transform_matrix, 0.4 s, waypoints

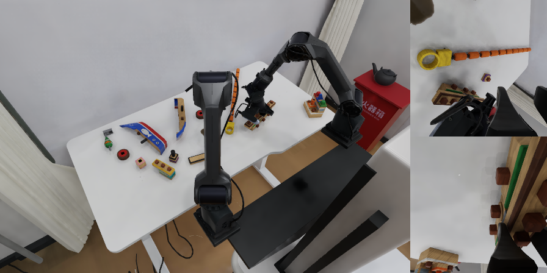R 316 -216 55, 9 -44 -89, 97 23 -1, 31. L 393 -43 198, 38 -54 -75, 70 -36 62, 37. Camera -257 508 932, 53 -37 -77, -57 -82 0
right matrix: -0.205 0.974 0.094 0.316 0.867 0.225 -0.444 -0.216 -0.453 -0.009 -0.891 0.055; gripper: 0.031
left matrix: 0.607 0.699 0.377 0.393 0.756 -0.363 -0.544 -0.043 -0.244 0.615 -0.750 0.198; gripper: 0.037

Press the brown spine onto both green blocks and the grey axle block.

right matrix: -0.201 0.975 0.091 0.311 0.868 0.221 -0.444 -0.217 -0.453 -0.010 -0.891 0.044; gripper: 0.000
left matrix: 0.609 0.699 0.376 0.393 0.755 -0.365 -0.545 -0.043 -0.244 0.615 -0.750 0.198; gripper: 0.036
